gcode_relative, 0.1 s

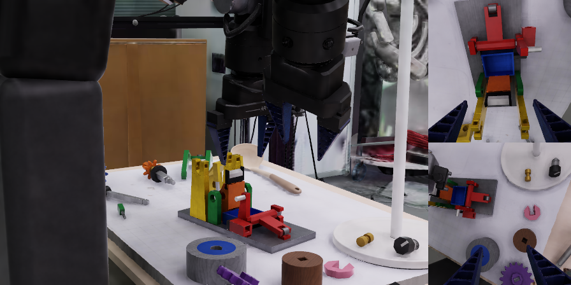R 250 -227 203, 33 42 -84, 39 -87 -28, 56. L 286 -5 138, 2 10 -100, -99 -15 -3, 81. Camera -261 -909 385, 47 86 -21, 88 -48 0

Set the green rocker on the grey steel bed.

T1 G91 G1 X0.0 Y0.0 Z0.0 A0.0 B0.0 C0.0 S55.6
T2 G91 G1 X1.0 Y1.3 Z5.8 A0.1 B0.3 C-0.5 S82.2
